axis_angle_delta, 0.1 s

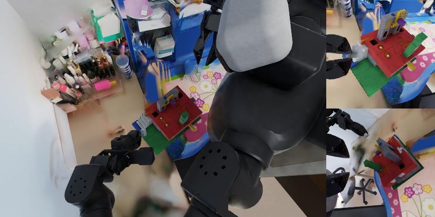R 198 -129 349, -12 64 -76, -84 -47 -26, 29. L 289 194 175, 2 -61 -80, -55 66 -52, 7. Camera 111 304 1000, 17 -30 -94, -86 -51 0

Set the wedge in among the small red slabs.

right position: 1.0 3.0 -1.3; rotation: -0.27 -0.51 0.82 14.2; gripper: 3.0
left position: -2.5 -5.0 2.0; rotation: -0.92 0.30 -0.24 8.3; gripper: 0.0
